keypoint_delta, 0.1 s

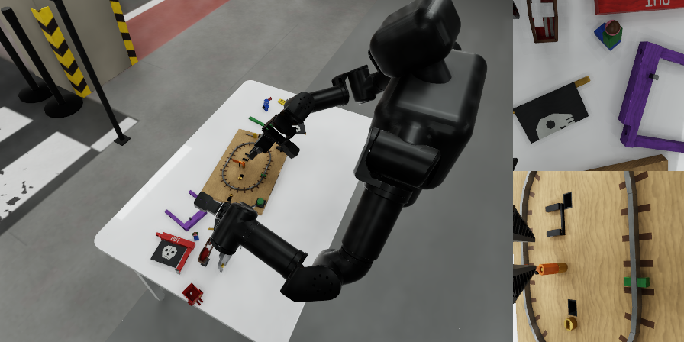R -22 991 892, -47 86 20, -41 -1 -91, 20. L -117 1001 552, -24 91 33, 47 -19 86, 100. Camera 1082, 0 78 63, 100 0 0

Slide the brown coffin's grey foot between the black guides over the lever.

R500500500501499504497499496 L483494484492515483503498474
